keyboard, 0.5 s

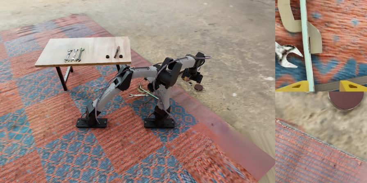R 383 833 1014, 21 90 37, 87 0 -50, 78. L 107 911 1015, -20 85 49, 74 -20 64, 23. Camera 990, 0 68 73, 100 0 0

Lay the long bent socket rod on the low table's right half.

L> a13 f48 w4 q2 j2 x1
